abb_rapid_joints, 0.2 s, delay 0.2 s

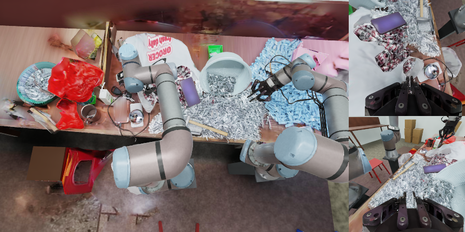R joints 62 -94 120 -83 -64 34, 362 -160 163, -23 60 -76, 93 36 0, 20. L joints 96 -82 106 -109 -90 -62, 482 429 159, -7 0 -100, -92 38 6, 6. Camera 10 283 1208, 27 -2 -96, -9 -100 0
T_ROB_R: MoveAbsJ [62.1,-93.9,119.5,-82.8,-64.4,34.3], vmax, fine, tool0;
T_ROB_R: g_MoveTo 20.2;
T_ROB_L: MoveAbsJ [95.5,-82.3,105.5,-108.7,-90.4,-61.6], vmax, fine, tool0;
T_ROB_L: g_MoveTo 6.2;

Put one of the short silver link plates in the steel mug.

T_ROB_R: g_MoveTo 19.9;
T_ROB_L: MoveAbsJ [114.9,-75.5,96.7,-109.1,-90.5,-66.9], vmax, fine, tool0;
T_ROB_L: g_MoveTo 4.1;
